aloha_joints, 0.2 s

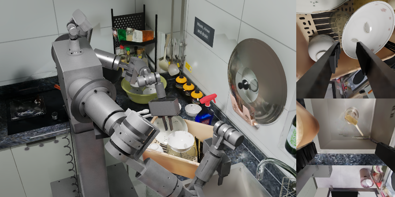R joints 132 -47 -85 -102 37 143 16, 429 -528 191, 6 1 -100, -1 -100 -1, 96. L joints 18 104 -4 -66 -63 77 -136, 372 -141 197, 9 -37 -92, 61 -71 35, 26. Camera -254 -1394 1352, 31 77 -56, 93 -37 0
[0.315, 1.821, -0.078, -1.156, -1.105, 1.350, -2.376, 0.27, 2.297, -0.819, -1.487, -1.780, 0.649, 2.490, 0.272, 1.00]

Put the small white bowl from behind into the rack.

[0.313, 1.819, -0.078, -1.155, -1.107, 1.349, -2.376, 0.27, 2.297, -0.819, -1.487, -1.780, 0.649, 2.490, 0.272, 1.00]
